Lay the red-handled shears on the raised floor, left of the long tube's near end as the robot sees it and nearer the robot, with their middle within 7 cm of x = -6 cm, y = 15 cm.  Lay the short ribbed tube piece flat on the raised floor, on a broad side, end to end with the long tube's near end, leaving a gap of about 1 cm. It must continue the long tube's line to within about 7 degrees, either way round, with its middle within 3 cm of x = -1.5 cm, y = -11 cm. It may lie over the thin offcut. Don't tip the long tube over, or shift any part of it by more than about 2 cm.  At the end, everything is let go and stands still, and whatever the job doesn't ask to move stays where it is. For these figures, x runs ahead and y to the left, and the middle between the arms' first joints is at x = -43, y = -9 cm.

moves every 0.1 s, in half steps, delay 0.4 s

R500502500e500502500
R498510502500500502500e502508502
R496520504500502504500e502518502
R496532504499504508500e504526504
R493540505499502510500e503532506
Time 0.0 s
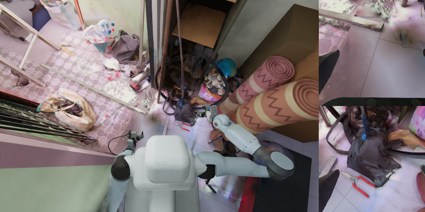C569 R577799349482583553596502529102e636699240 L442839320510561579599497489101e419759177

R487550505499502510500e503538510
R481560504499502510500e502544516
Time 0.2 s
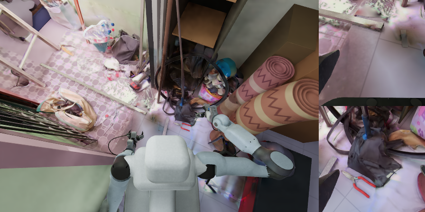C569 R576800349481583553596503529102e636700240 L442839320510561579599497489101e419759177

R472568501499498512500e500548522
R464574498499496512500e499550528
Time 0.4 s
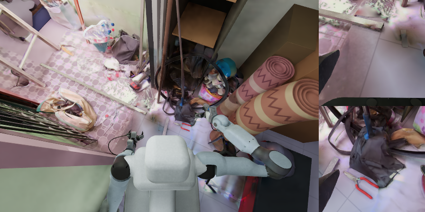C569 R575805350478582553596507528102e636704241 L442839320510561579599497489101e419759177

R457582493497494510500e496552536
R447586490497490510500e493552545
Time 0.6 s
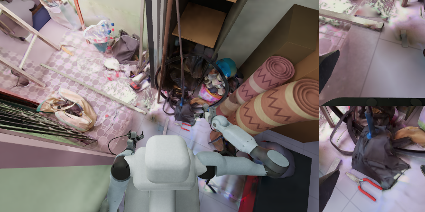C569 R572811350476581553596510528102e636708243 L442839320510561579599497489101e419759177

R441586489497486508500e490548553
R437588485498484504500e487546559
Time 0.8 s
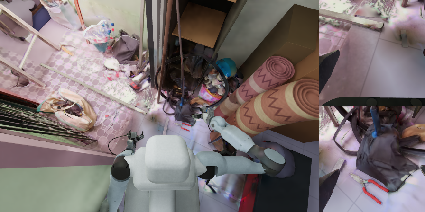C569 R568818350471580552594515529102e636714245 L442839320510561579599497489101e419759177

R432586480498480502500e483542564
R433586472498476502500e480536570
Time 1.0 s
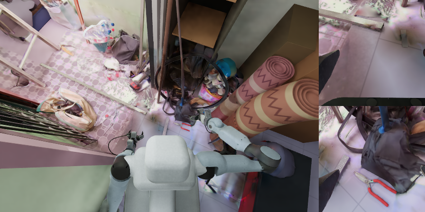C569 R562827349466579551593519533102e636719250 L442839320510561579599497489101e419759177

R441582469498472498500e478528572
R453580467499470494500e473520575
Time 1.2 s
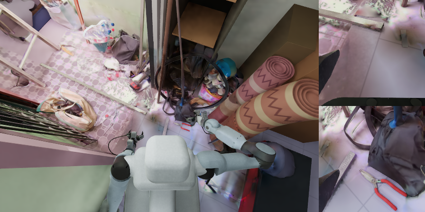C569 R555835348462579548590520538102e634724255 L442839320510561579599497489101e419759177

R461574467501468494500e471512577
R478572465501466490500e469504579
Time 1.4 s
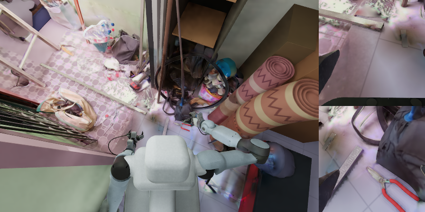C569 R547844345456579544586522546102e632728263 L442839320510561579599497489101e419759177

R494566467504464486500e467496577
R507558473504464486500e466488573
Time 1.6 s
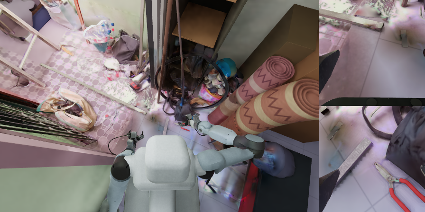C569 R541852341453579539581521555102e629730270 L442839320510561579599497489101e419759177

R523552478504464484500e464484568
R538546486504466482500e465480562
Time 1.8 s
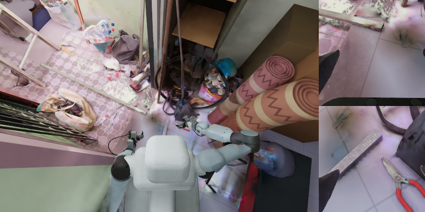C569 R538857338451580534575519563102e627731276 L442839320510561579599497489101e419759177

R545538491504468484500e467476557
R553530496504472484500e468474551
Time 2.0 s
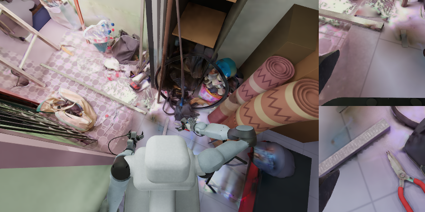C569 R536864334450582529567515573102e624730284 L442839320510561579599497489101e419759177

R556524500504476484500e471474543
R552516504504478486500e476476534
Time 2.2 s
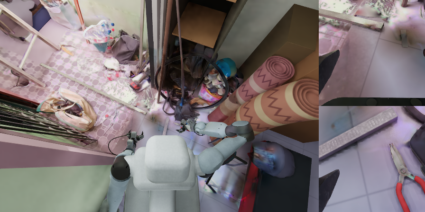C569 R539870331451585522555510583102e619728292 L442839320510561579599497489101e419759177

R545510507501482488500e481480526
R535506508501488490500e486484519
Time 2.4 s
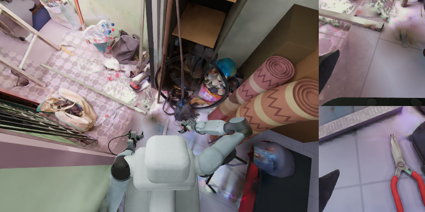C569 R542872331453586519548507587102e617727296 L442839320510561579599497489101e419759177

R521502508503492494500e491490511
R510500503e495496506
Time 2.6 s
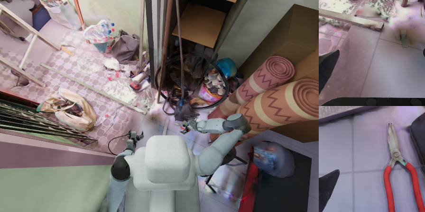C569 R549875330456589515539503592102e613724301 L442839320510561579599497489101e419759177

R504500502
hold
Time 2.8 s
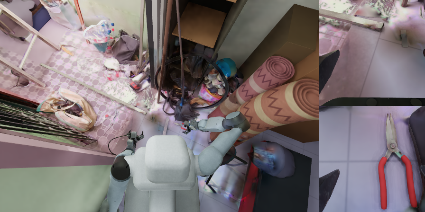C569 R552876331459590514535502594102e612722303 L442839320510561579599497489101e419759177

R500498504
R502498504
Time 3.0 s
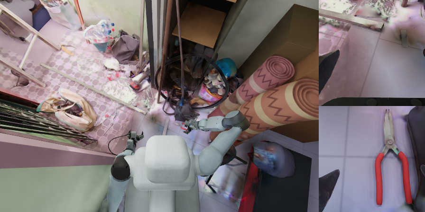C569 R553876331459590513533501594102e611722304 L442839320510561579599497489101e419759177

hold
hold
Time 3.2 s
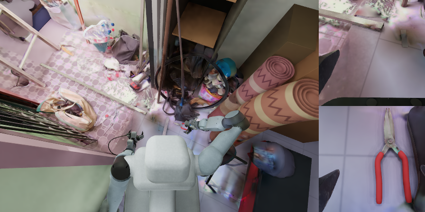C569 R553876331459590513533501594102e611721304 L442839320510561579599497489101e419759177

hold
R498530500500504500460
R498560500500506500460
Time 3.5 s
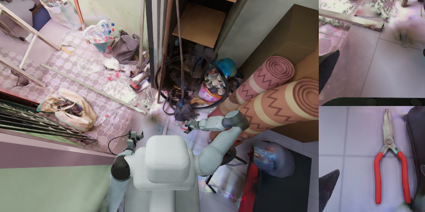C569 R554876331459590513533501594102e611721304 L442839320510561579599497489101e419759177

R499548494500504500470
R502544496500502500469
R500554500500502500477
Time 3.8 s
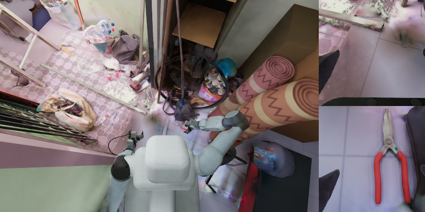C569 R554876332460590514534500594097e611723304 L442839320510561579599497489101e419759177

R498550498498500500486
R500536496
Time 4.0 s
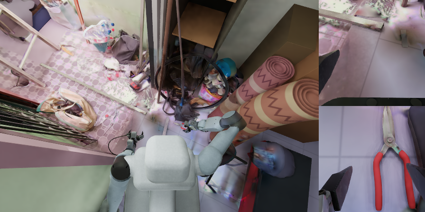C569 R553882331460590515535500594068e609727305 L442839320510561579599497489101e419759177

R502518500500500500460
R500508498500500500460
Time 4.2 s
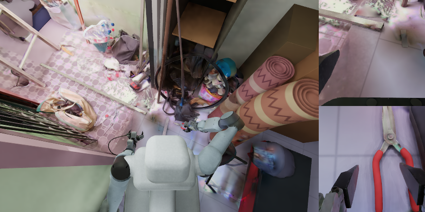C569 R553888332460590515536500593045e606732306 L442839320510561579599497489101e419759177

R498502498500500500472
R498500500500500500490
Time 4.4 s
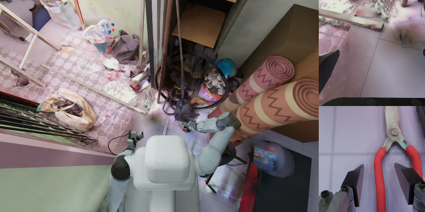C569 R553892332460590515536500593042e605735306 L442839320510561579599497489101e419759177

R498500498500500500489
R498500498500500500489
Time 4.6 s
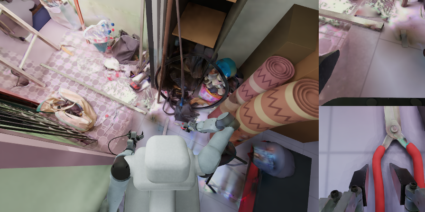C569 R554893331460590515536501593012e604736306 L442839320510561579599497489101e419759177

R498480498
R498460498
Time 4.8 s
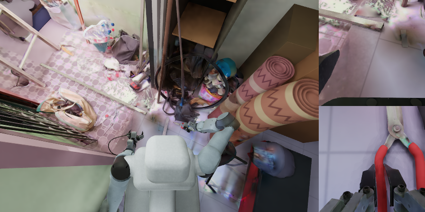C569 R554893331460590515536500593012e604736306 L442839320510561579599497489101e419759177

R489448505
R481448504
R484468502
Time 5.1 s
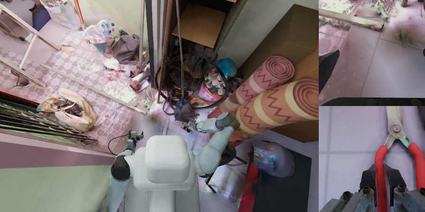C569 R554892331460590515536500593012e605735306 L442839320510561579599497489101e419759177

R494488499
hold
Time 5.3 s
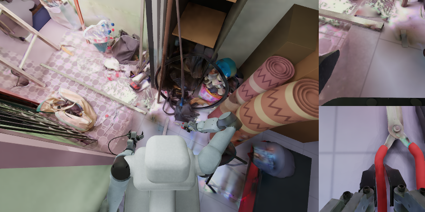C569 R553887331461591515536500593012e607731306 L442839320510561579599497489101e419759177

hold
hold
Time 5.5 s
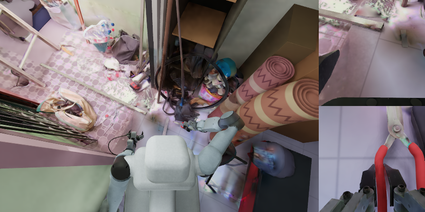C569 R551883332460590515536500593012e608728306 L442839320510561579599497489101e419759177

hold
hold
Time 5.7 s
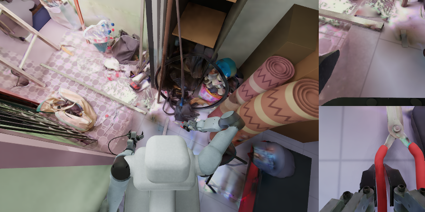C569 R551883331460590515536501593012e608728306 L442839320510561579599497489101e419759177

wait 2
R470500501
R439500501
R434496499
R436498495500496502490
R434502497
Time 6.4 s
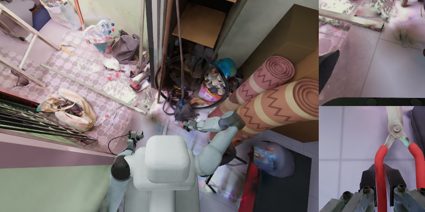C569 R551883331460591515536500593012e607728306 L442839320510561579599497489101e419759177

R418500497
R450500496
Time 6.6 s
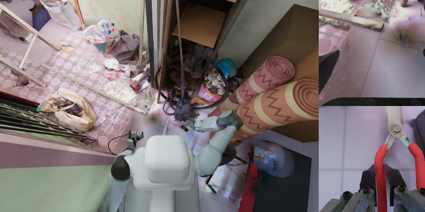C569 R543882332460590515535500594012e605729308 L442839320510561579599497489101e419759177

R452500495498498502490
R440502497498498500490
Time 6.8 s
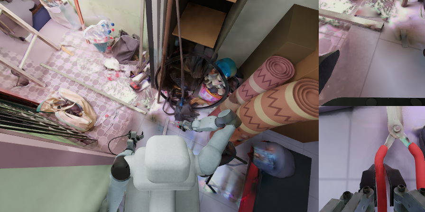C569 R540883332461591515535500594012e603730309 L442839320510561579599497489101e419759177

R417498501500496502490
R448498498
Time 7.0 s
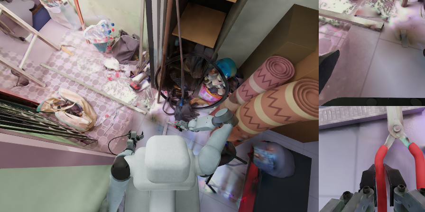C569 R531882332460590515534500594012e600731312 L442839320510561579599497489101e419759177

R452500497
R440502497500498500490
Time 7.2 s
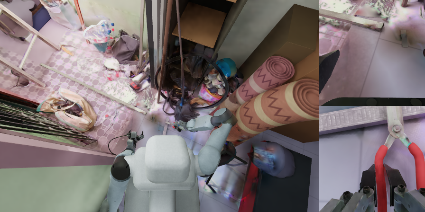C569 R526883332460591514534500594012e597732313 L442839320510561579599497489101e419759177

R416498498
R450500500
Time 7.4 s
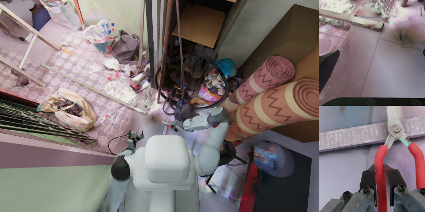C569 R520882332459590513532500595012e594734315 L442839320510561579599497489101e419759177

R454502501
R441502501500498500490
